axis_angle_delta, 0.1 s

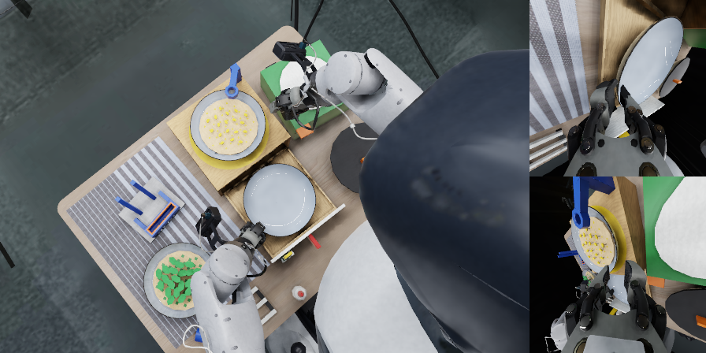R 431 -120 162, 40 43 -81, -32 -76 -56, 26. L 258 83 53, 16 -53 -83, 15 -82 56, 4. Camera 176 135 1134, 15 -13 -98, -65 -76 0

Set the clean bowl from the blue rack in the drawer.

right position: 0.0 0.0 0.0; rotation: -0.94 0.05 0.35 0.1; gripper: 2.7
left position: 0.1 -0.1 -0.7; rotation: -0.57 -0.78 -0.27 0.2; gripper: 0.0
